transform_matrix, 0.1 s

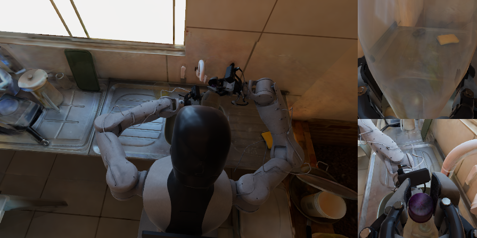R 463 -73 364, 17 97 -17, 99 -17 0, 26. L 462 -105 202, 18 -98 -1, -98 -18 0, 101. Camera -122 36 1106, 47 2 -88, 9 -100 2
right matrix: 0.027 0.985 0.170 0.463 0.167 -0.173 0.971 -0.073 0.986 0.002 -0.169 0.364; gripper: 0.026
left matrix: -0.002 -0.984 0.177 0.462 -0.009 -0.177 -0.984 -0.105 1.000 -0.004 -0.009 0.202; gripper: 0.101

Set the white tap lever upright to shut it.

right matrix: 0.053 0.943 0.328 0.464 0.169 -0.332 0.928 -0.075 0.984 0.006 -0.177 0.360; gripper: 0.000
left matrix: -0.001 -0.947 0.320 0.457 -0.009 -0.320 -0.947 -0.105 1.000 -0.003 -0.008 0.204; gripper: 0.063
